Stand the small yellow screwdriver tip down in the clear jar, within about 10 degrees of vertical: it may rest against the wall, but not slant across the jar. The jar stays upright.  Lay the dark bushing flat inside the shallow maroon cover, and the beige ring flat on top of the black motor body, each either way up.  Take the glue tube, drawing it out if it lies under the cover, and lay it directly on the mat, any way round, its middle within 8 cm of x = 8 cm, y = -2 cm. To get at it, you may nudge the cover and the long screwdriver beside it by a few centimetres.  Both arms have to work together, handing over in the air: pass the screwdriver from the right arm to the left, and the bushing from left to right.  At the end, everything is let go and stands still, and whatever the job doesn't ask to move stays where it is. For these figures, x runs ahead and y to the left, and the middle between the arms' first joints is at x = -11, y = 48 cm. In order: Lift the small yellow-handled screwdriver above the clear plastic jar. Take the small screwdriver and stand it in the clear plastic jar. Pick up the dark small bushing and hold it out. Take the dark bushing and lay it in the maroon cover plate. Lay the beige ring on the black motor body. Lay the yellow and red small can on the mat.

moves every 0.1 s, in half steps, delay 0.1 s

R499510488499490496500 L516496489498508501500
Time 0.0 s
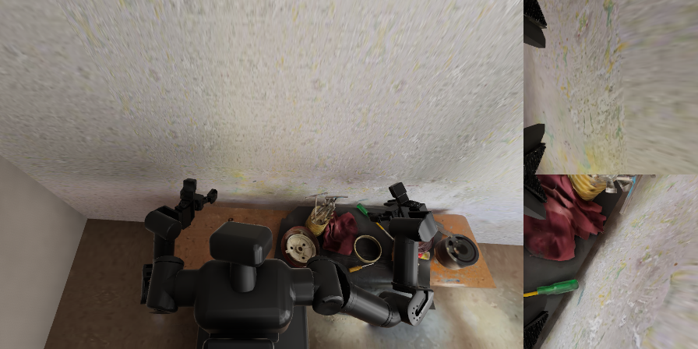C558 R627787384472583549587501549082e610746279 L435785413514557581598501482082e406778298

R495520474495482491500 L531492479499518502500
R495532460492476488500 L544486473499526502500e452480505
R493536454494470487500 L549488468497530503500e443474510
R494540450494468485500 L551486467497530505500
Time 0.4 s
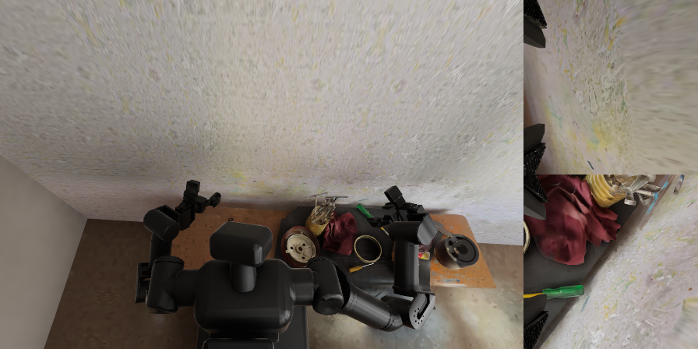C558 R625792378471586541577495563082e610745275 L444784407527559576594502466082e401776299

R496542447492468486500 L552484465497530505500
R492540448492468486500 L556484464497532503500e448466523
R494540448494468485500 L555484466497532503500e439458525
R494540448494468485500 L551488465497532505500
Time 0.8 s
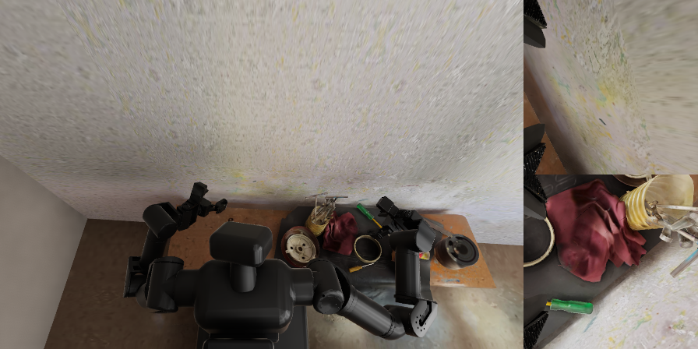C558 R624800368472591531559491580082e610743269 L455781400541562567584502446082e392771303

R494538450492468486500 L554486464497532505500
R494540450492468486500 L556484464497532505500
R494540448491468484500 L557482466499532502500e457450541
R494540448491468484500 L555482466499532502500e453442540
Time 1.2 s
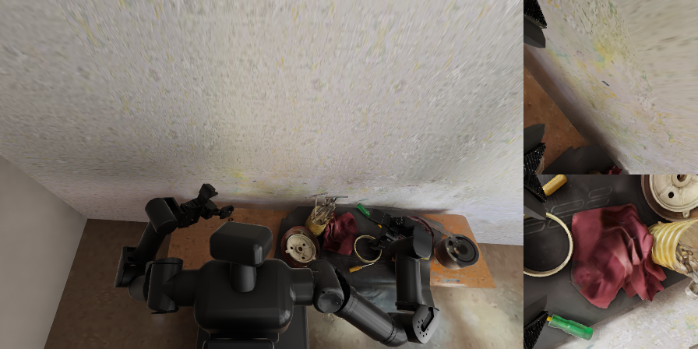C558 R623808358477595520538490592082e609741264 L467778392554563555569503428082e386764311

R490540449494468485500 L550490463495532505500
R490540449494468485500 L554486464497532505500
R489540447492468486500 L554484464499532504500e487456551
R490540449492466486500 L553484467499532504500e486450554
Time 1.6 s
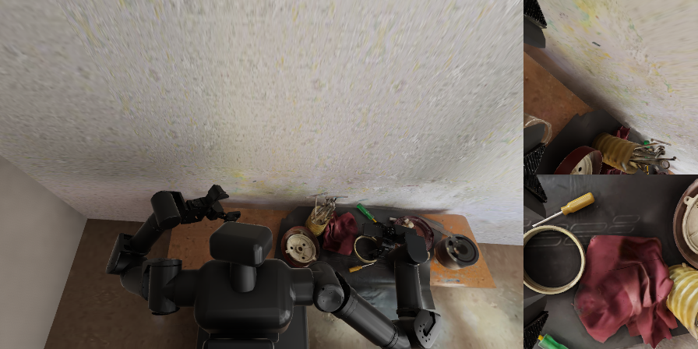C558 R622814350484598512517490598082e608739260 L477776385562566541554502416082e382757318

R490540449492466486500 L552488465497532505500
R489536453492470488500 L550488470497530505500
R489530460493476490500 L543488476499524502500e505464546
R493526467493480491500 L534488482499518502500e496460537
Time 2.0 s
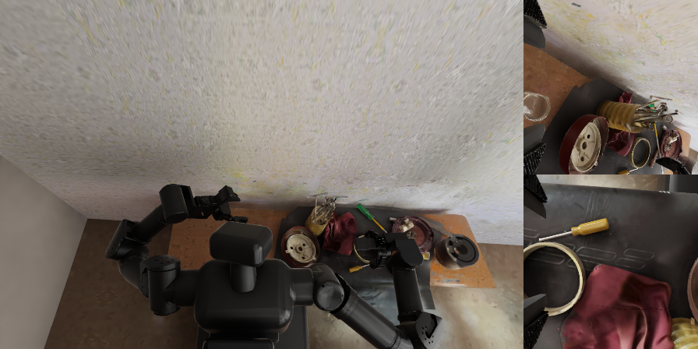C558 R621822340493600504493495600082e608736257 L488773377569568524532501405082e382749328

R494516479497488497500 L515496487499510502500
R496512485497490497500 L514494492501510502500
R498512484499490496500 L516496489501510502500
R493512483499490496500 L516494491500510500500e497472519
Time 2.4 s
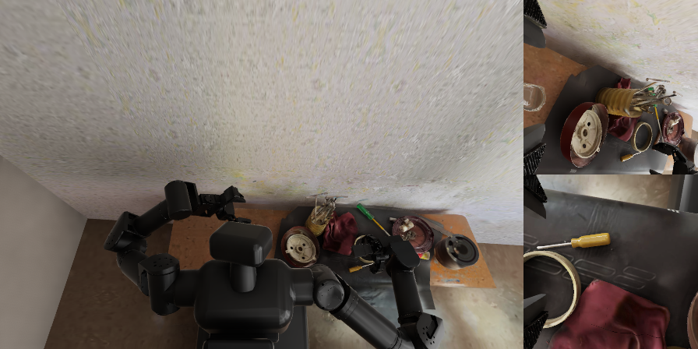C558 R620824337496600502485497599082e608734256 L491773375569570519526501403082e382745333

R496510485497492497500 L512496492498508501500e490466515
R495510489498492499500 L507498496499506502500
R497508490499494498500 L509498495
R499508490499494496500 L509496495500506500500
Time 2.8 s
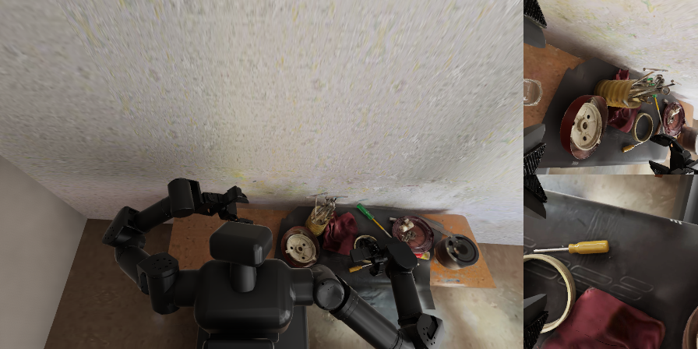C558 R620826335499600501479499598082e608734255 L494772373570570515520500402082e382740336

R497508490497494497500 L509498493500506500500e497480511
R495508491498494499500 L510496497501504502500e497476511
R496504493
R497502497
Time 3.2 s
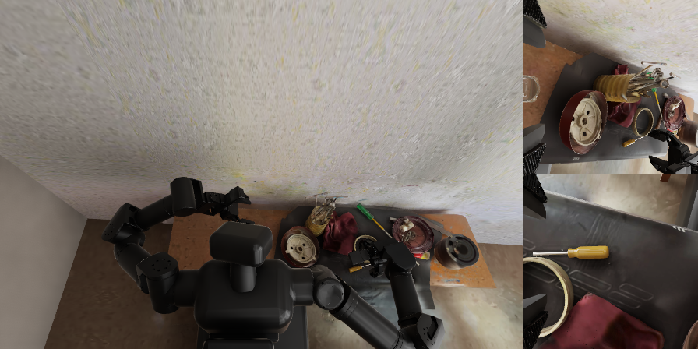C558 R619827333500600500476500597082e608733255 L496772372570571512517500401082e382738337

hold
hold
hold
R488514493500498500460
R478528487500498500460
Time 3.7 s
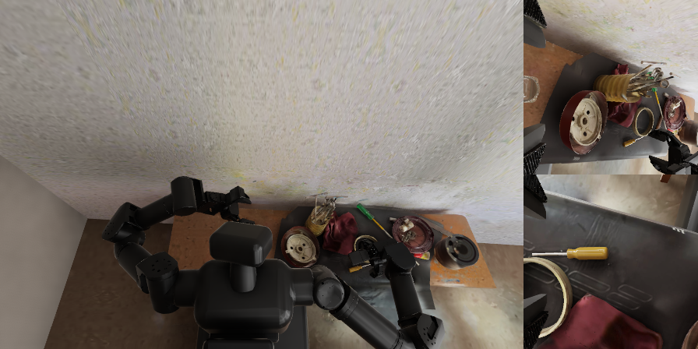C558 R619828333501600500475500597081e608733255 L496771372570571512517500401082e382738338

R475536484499498502460
R483534490501500502461
R490528494500500500478
R495516497500500500489
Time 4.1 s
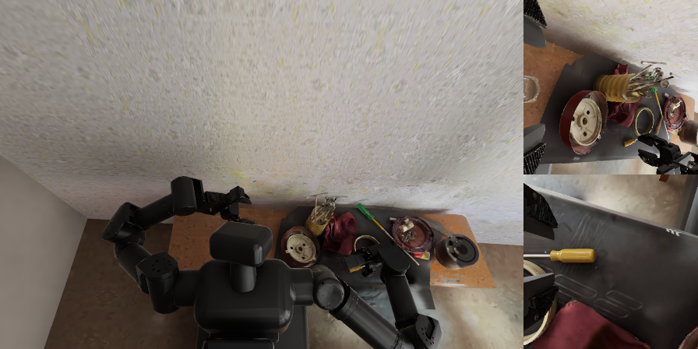C558 R615834331500600500474500597036e607735254 L496771372570571512517500401082e382738338

R498514499
R501514502
R500514500
R502512501
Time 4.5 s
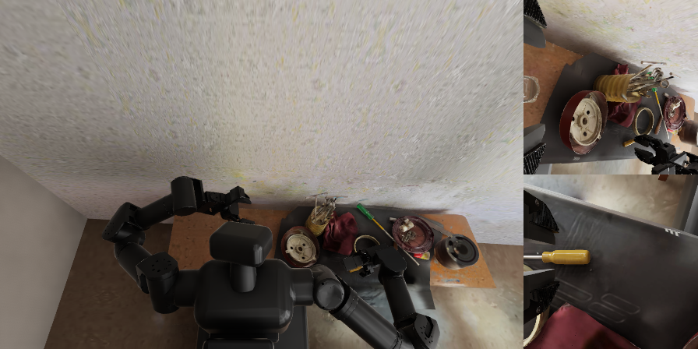C558 R615837330500600500474500597029e607736255 L496771372570571512517500401082e382738338

R502512501
R501512502
R501510504
R502508501
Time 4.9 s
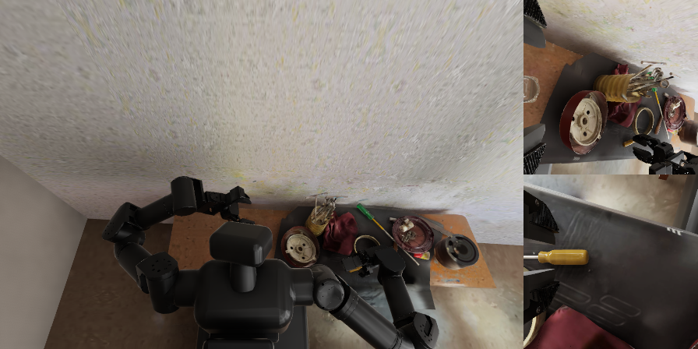C558 R614840330500600500474500597029e607736255 L496771372570571512517500401082e382738338

R502504501500500500470
R501500502500500500470
R501498504500500500478
R501498502500500500495
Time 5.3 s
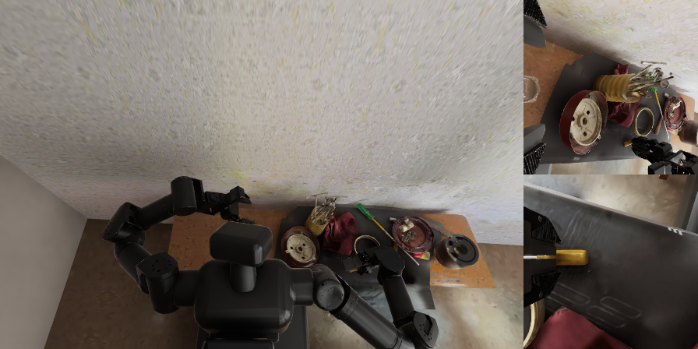C558 R615840330500600500474500597000e607736256 L496771372570571512517500401082e382738338

hold
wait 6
R501500502500500500529
R501500502500500500529
R500502500500500500525
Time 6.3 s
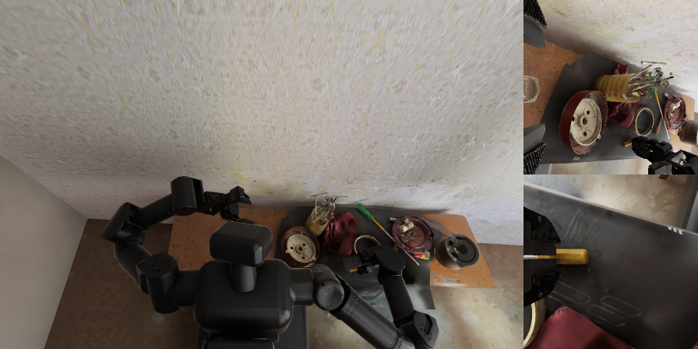C558 R615840331500600500474500597018e607736256 L496771372570571512517500401082e382738338

R499502498500500500511
hold
hold
hold
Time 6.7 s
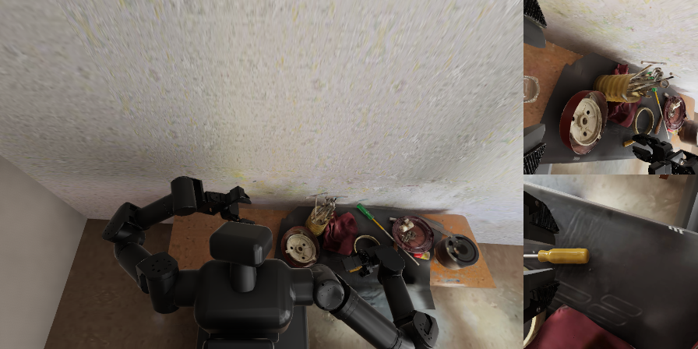C558 R615840331500600500474500597028e607736256 L496771372570571512517500401082e382738338

hold
R502510499
R502516499
R502516499
R502512501
R502510501
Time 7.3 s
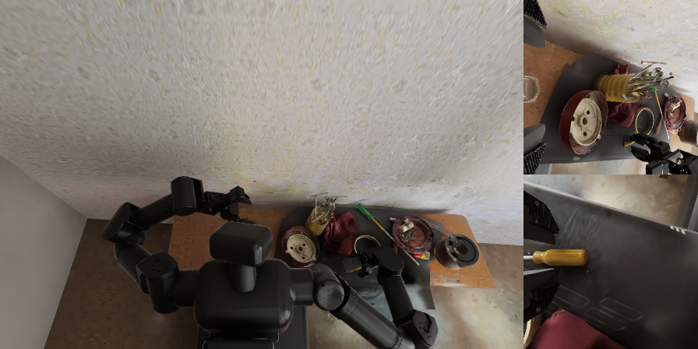C558 R615843330500600500474500597028e607737257 L496771372570571512517500401082e382738338

R503510503
R503510503
R503510503
R502506501499500498471
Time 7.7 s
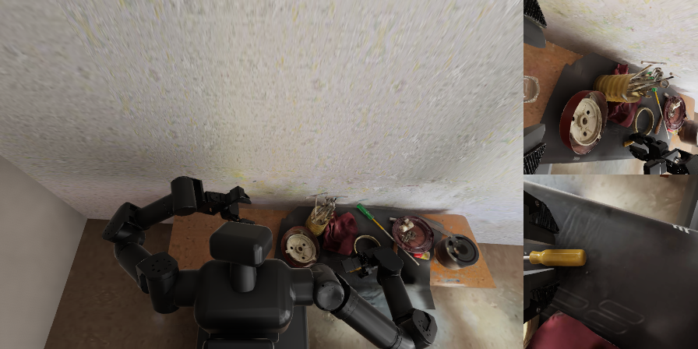C558 R615845330500600500474500597028e607737258 L496771372570571512517500401082e382738338

R502502501499500498471
R501498502500500500478
R499498502500498500481
R499498502500498500481
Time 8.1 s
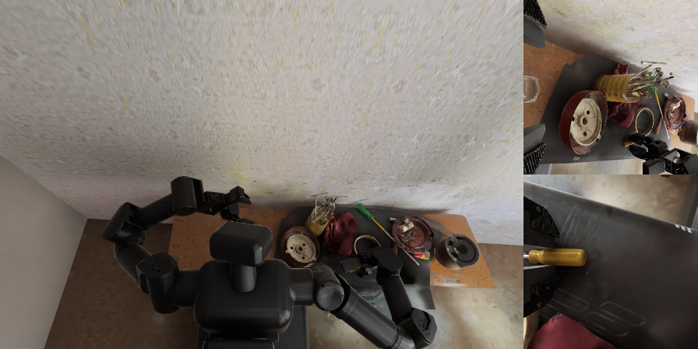C558 R616846330500600500474500597020e607737257 L496771372570571512517500401082e382738338

R501498502500500500481
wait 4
R492466502501500504490
R484432502502502506490
R470430504501504512490
R455446502501506520490
R449456502502508522490
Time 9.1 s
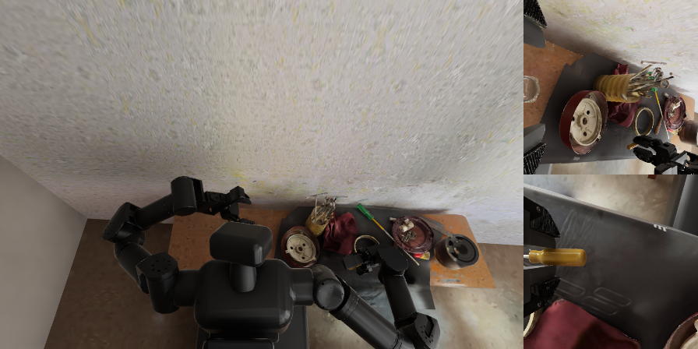C558 R609833332490600500477497597020e607735254 L496771372570571512517500401082e382738338

R448458500502508522490
R447458502502508522490
R449458502502508522490
R447458502502508522490
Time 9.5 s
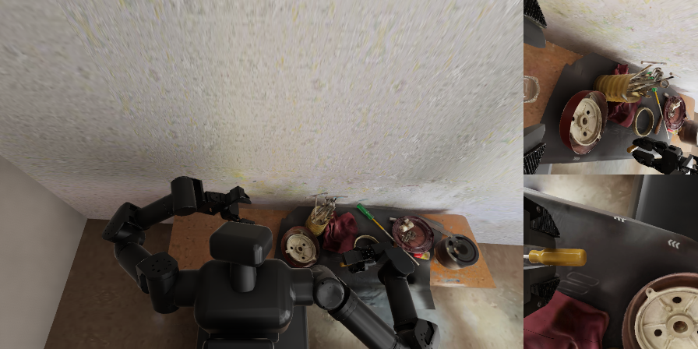C558 R599825332476597502482493598020e605735251 L496771372570571512517500401082e382738338

R449458502501508520490
R448458500502508522490
R446458500502508522490
R448458500502508522490
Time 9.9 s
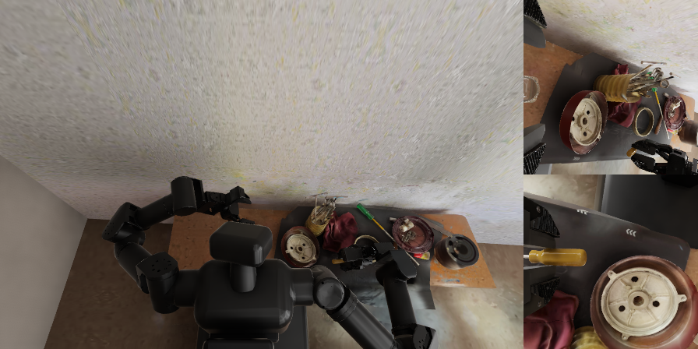C558 R587817333460592505489489599020e602736248 L496771372570571512517500401082e382738338

R447458502502508522490
R447460502500508523490
R445460503500508523490
R445462505502508522490
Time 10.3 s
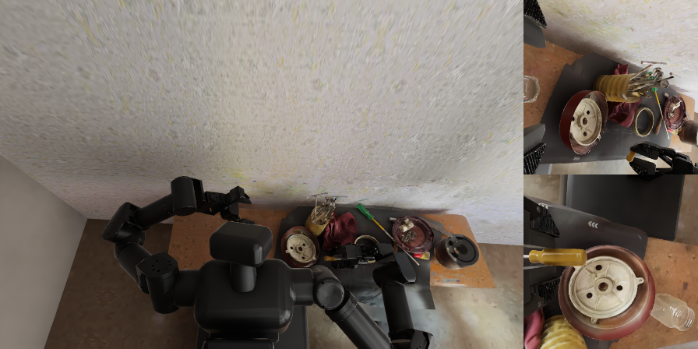C558 R576808333446584509497488599020e600737245 L496771372570571512517500401082e382738338

R442462508502508522490
R441466512503508524490
R438468515501508527490
R436472518501510527490
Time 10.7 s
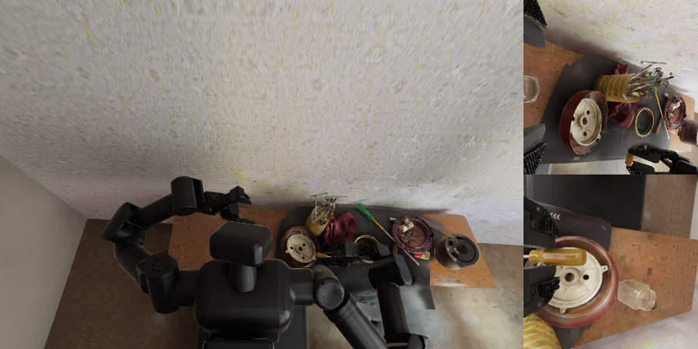C558 R563799336431571514506486599020e597739243 L496771372570571512517500401082e382738338

R435476520503508524490
R436480522501508525490
R435482526501508527490
R436486530501508527490
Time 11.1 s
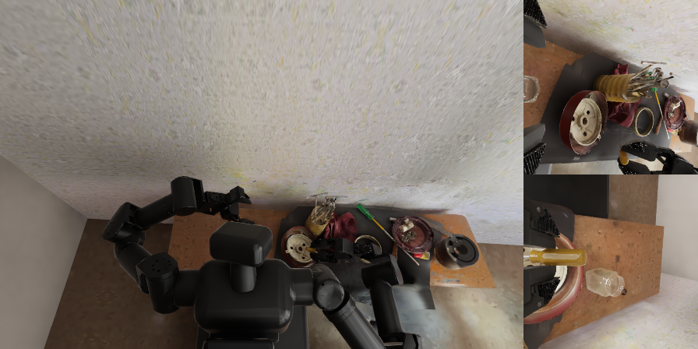C558 R550794341421558519514487598020e594744244 L496771372570571512517500401082e382738338

R436490530501508527490
R436494532501508525490
R437498534501508525490
R437500536503508524490
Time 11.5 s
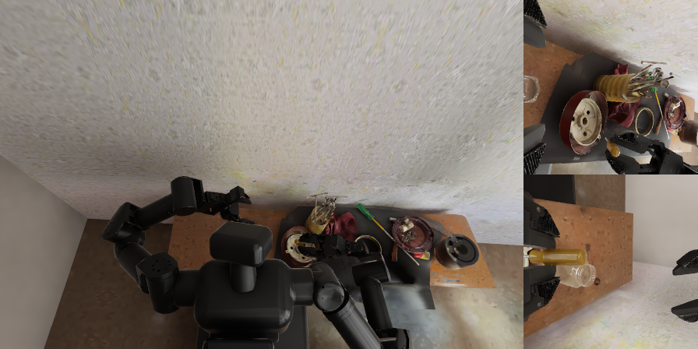C558 R537793348413543524522489597020e592750247 L496771372570571512517500401082e382738338

R438502538501508525490
R438500538501508525490
R438500538501508525490
R437500536501508525490
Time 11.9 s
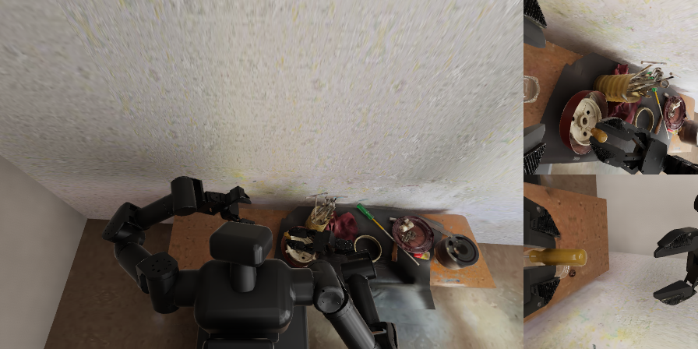C558 R525793355409528530529492595020e587759251 L496771372570571512517500401082e382738338

R438500538501508525490
R438500538501508525490
R438500538501508525490
R462500521500504516490
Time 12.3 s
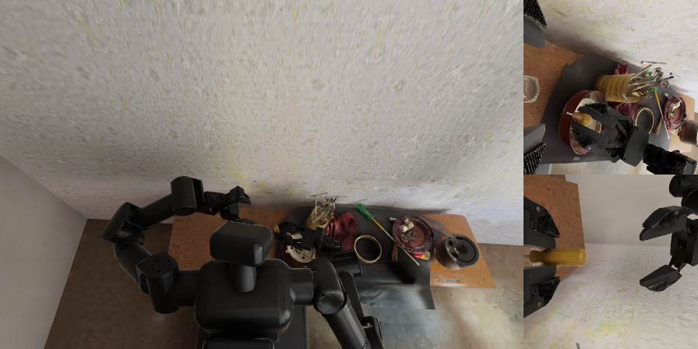C558 R515792362407514535535496594020e580766255 L496771372570571512517500401082e382738338

R468502519502504514490
R465502524502506514490
R459502524500504515490
R477500513500502508490
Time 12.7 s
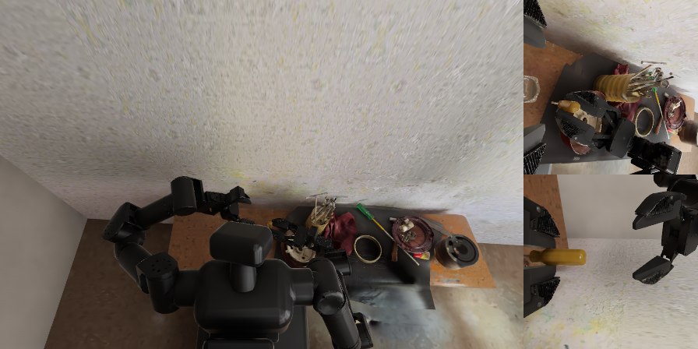C558 R507792367408503538538499592020e574771259 L496771372570571512517500401082e382738338

R482500511500502508490e501504512
R480502512500504508490e504504513
R480504510500502506490
R483502507500500506490
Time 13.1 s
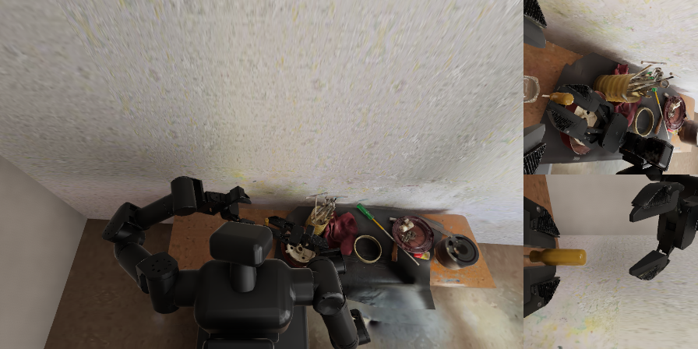C558 R504792369408499540540500592020e573772261 L496771372570571512517500401082e382738338

R486500508500502506490
R487502506
R487500506499502504490e509500510
R490500507e511500511
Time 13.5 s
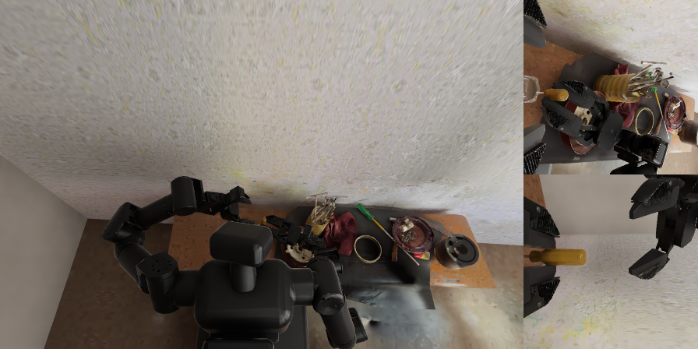C558 R501792371409495541541502591020e571774262 L496771372570571512517500401082e382738338

R488504503501500504490
R492502502
R494502502
Re509498504
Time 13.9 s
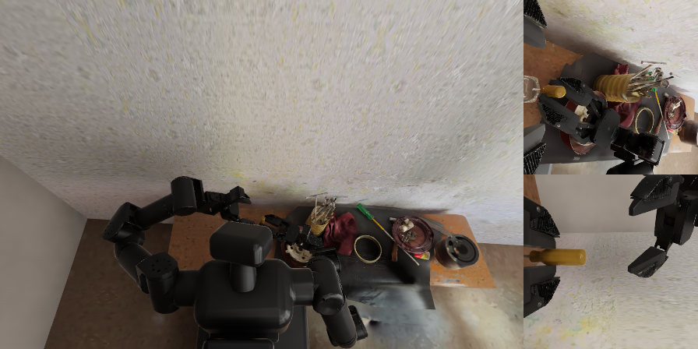C558 R500792372409494541541502591020e572774264 L496771372570571512517500401082e382738338

Re509498504
hold
hold
hold
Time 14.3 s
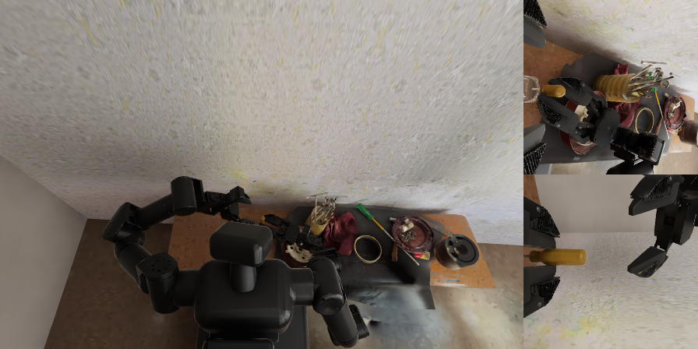C558 R500792372409494541541502591020e573774264 L496771372570571512517500401082e382738338

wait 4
L506516498500500500460
L513534494502500499460
L516546489500502500460
L515542487498502499467
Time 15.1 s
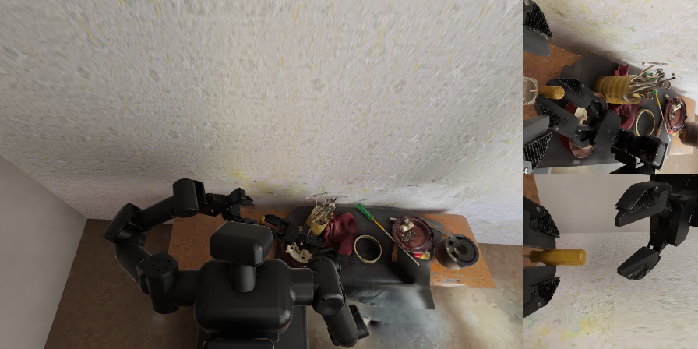C558 R500792372409494541541502591020e573774264 L498776372570570513517501401050e383740337

L514534492498500499484
L509524493500500500493
L510516497
L510514499
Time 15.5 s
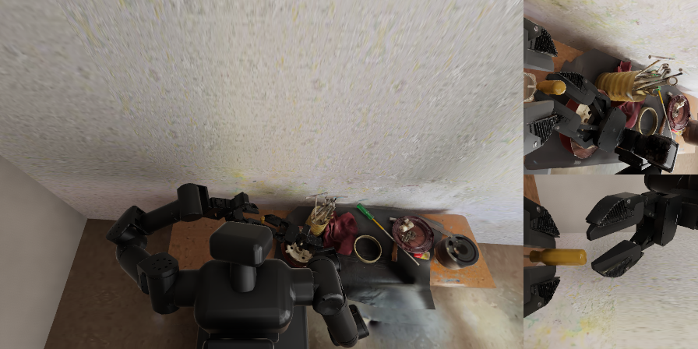C558 R500792372409494541541502591020e573774264 L500781371570570513517501401035e384743336

L512514499
L510514499
L510514499
L509514502
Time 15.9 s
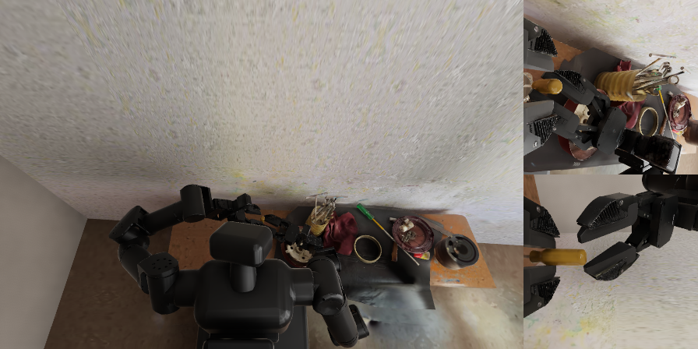C558 R500792372409494541541502591020e573774264 L502783371570570513517501401035e385744337

L506512500
L504508499498500501466
L501504498498500501466
L499502498500500500474
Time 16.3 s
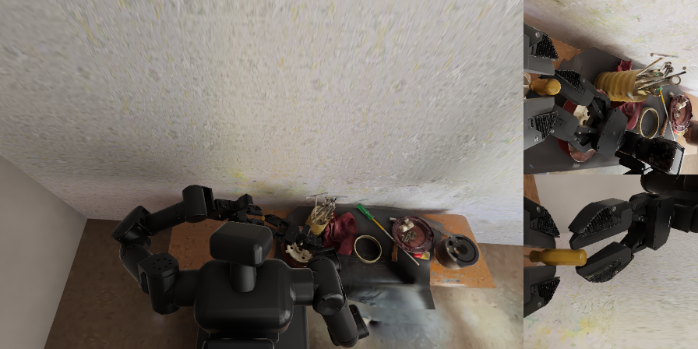C558 R500792372409494541541502591020e573774264 L503784371570570512517501401022e386745337

L500502500500500500484
L500502500500500500484
L500502500500500500483
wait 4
R499500498500500500527
R499500498500500500527
R500500500500500500524
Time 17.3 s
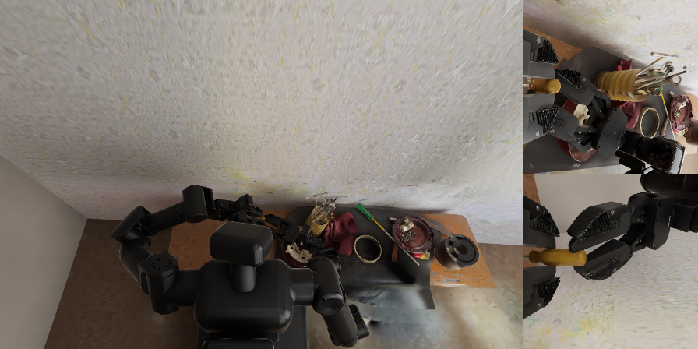C558 R500792372409493541541502591034e573774264 L503785371570570512516501401018e386745337

R500502500498500501511
hold
hold
hold
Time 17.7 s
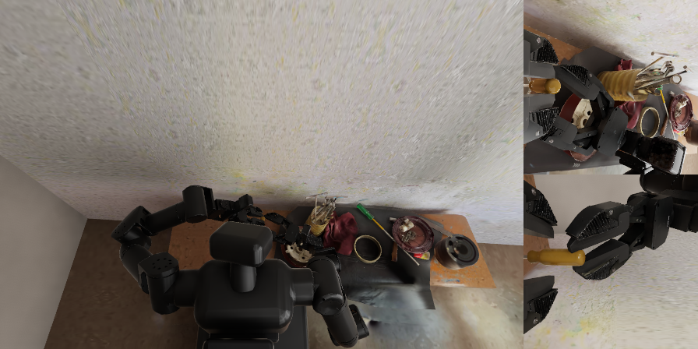C558 R500792372409493541541503591045e573773264 L503785371570570512516501401018e386745337

hold
R522502490
R542504480
R561506475 L500522500
R567508473 L500546500
R569510473 L498568492
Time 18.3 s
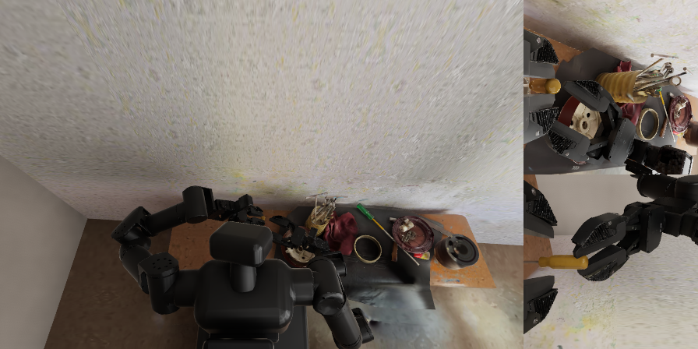C558 R510792367409493541541503591045e577770260 L503788372570570513517502401018e386746336

R569510473 L498574492496500501490
R569508473 L498578492
R566508476 L498572494
R544508486 L500548492
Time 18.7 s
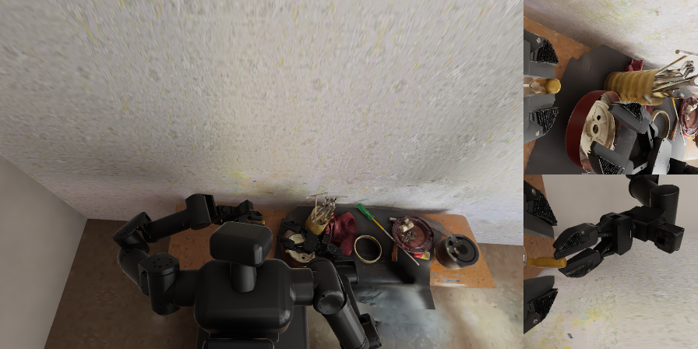C558 R522793361409493541541503591045e580767257 L503802372570570513517501401017e385749332

R520506497 L500540494
R506500500 L501538496
L498540494
L500526494
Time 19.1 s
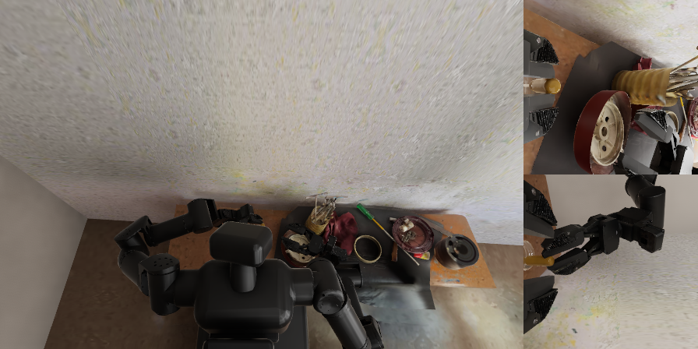C558 R525794360409493541541503591045e581766256 L503809371570570512517500401018e385751330

L501522496
L501520496
L501518496
L503514495
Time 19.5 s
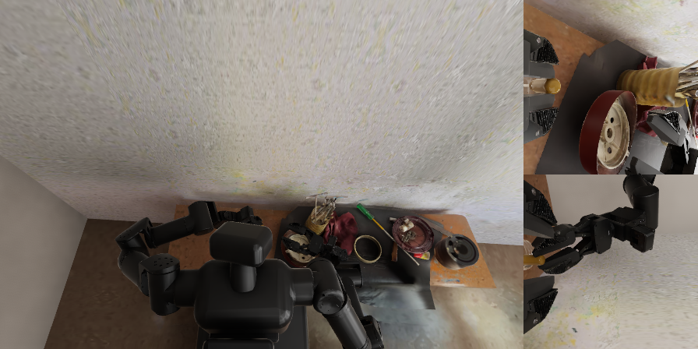C558 R525794360409494541541503591045e581766256 L502813371570570512517500401018e385752329

L503512495
L503512495
L503514497
L503512497
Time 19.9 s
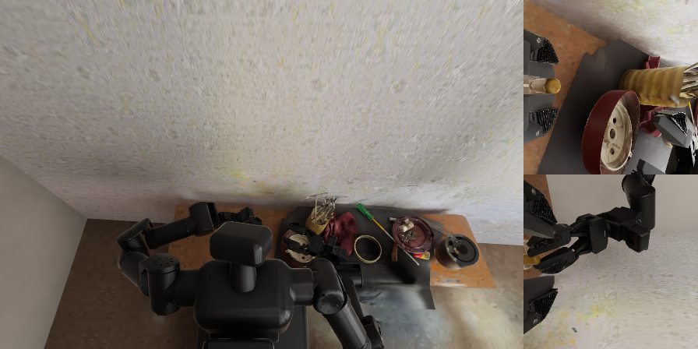C558 R525794360409494541541503591045e581766256 L502815372570570512517500401018e385752329

L503508495499502498523
L503504495499502498523
L499504496498500501521
L499502496498500501510
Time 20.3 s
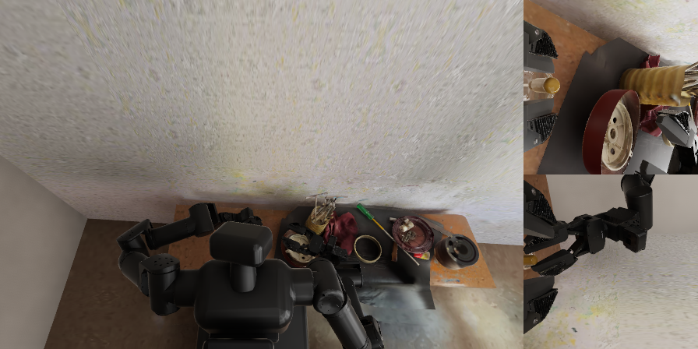C558 R525794360409494541541503591045e581766256 L503816371570570512517500401037e385753329

hold
hold
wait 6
L487476499499500502500
L474450497497502503500
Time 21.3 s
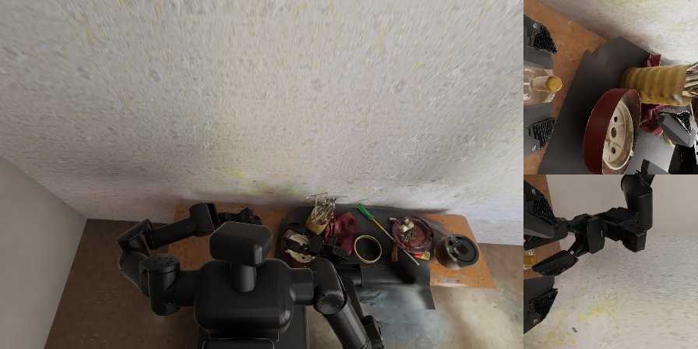C558 R525794360409494541541503591045e581766256 L502816370570571510516498401040e385752329

L457464518500504508500
L446496536500504515500
L441516541501504518500
L441518541501504520500
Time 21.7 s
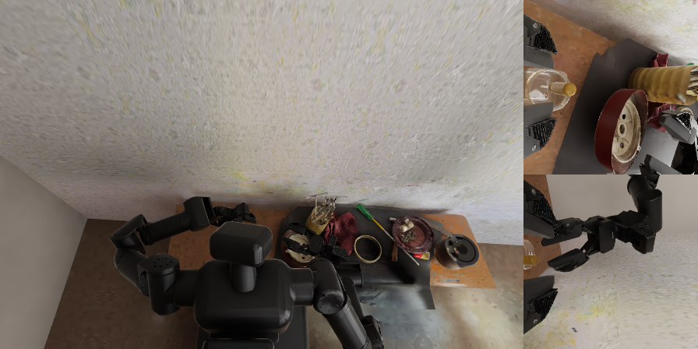C558 R525794360409494541541503591045e581766256 L493812374565576506513497401040e382747331

L442520539501504520500
L442520539501504518500
L440522539501504518500
L438522540501504520500
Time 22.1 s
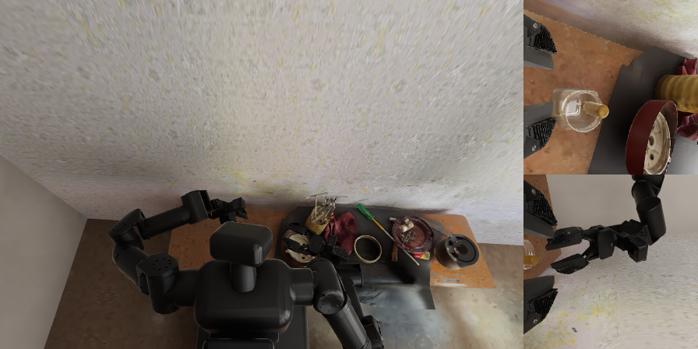C558 R525794360409494541541503591045e581766256 L482817380554584504510498400040e382742335

L440520539501504520500
L442520539501506518500
L444520536503506518500
L442520537503504518500
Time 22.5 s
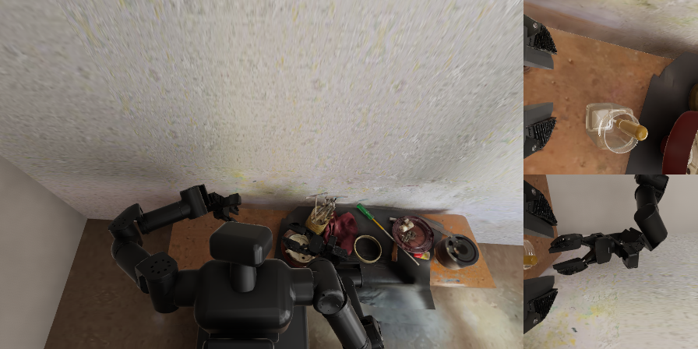C558 R525794360409494541541503591045e581766256 L470821387543590502506499400040e382739338

L465512524501502512500
L471514523501502512500
L472518520500504515500
L467520524500504515500
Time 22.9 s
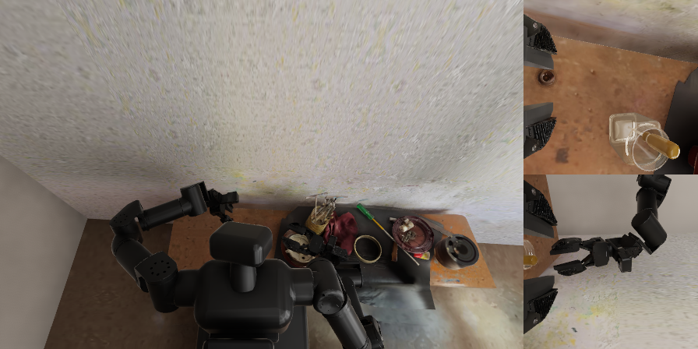C558 R525794360409494541541503591045e581766256 L463825391534594501504499400040e384737340

L481510516502504508500
L490512509502502508500
L493518506501502510500
L495518505501504510500
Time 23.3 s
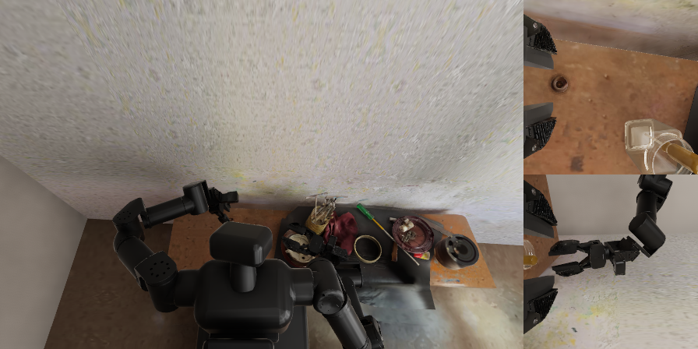C558 R525794360409494541541503591045e581766256 L460828392529596500502500400040e386736342

L495516505500502508500
L495514505500502508500e514510505
L495514505500502508500
L497516503502502506500
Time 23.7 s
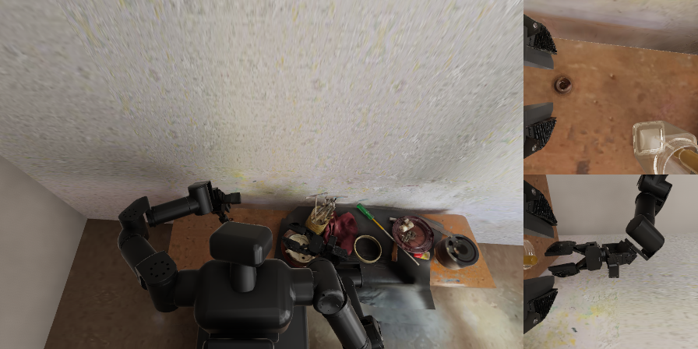C558 R525794360409494541541503591045e581766256 L460831393524597499500499400040e389737344

L497512503502502506500
L496508501
hold
L497498505
